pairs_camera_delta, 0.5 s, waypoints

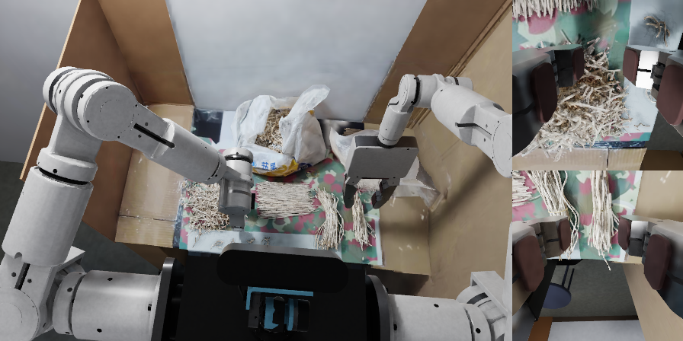R 314 94 1192, 1 58 81, 100 5 -5, 69. L -50 142 1261, -2 37 93, -9 92 -37, 57. Camera 1266, 2 -38 -93

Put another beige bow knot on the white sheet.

R: position x=+0 y=+0 z=+0 rotation rx=+0.0 ry=+0.0 rz=-0.1 grip=-1 | L: position x=-3 y=+6 z=+15 rotation rx=+0.0 ry=+0.2 rz=+0.5 grip=+4
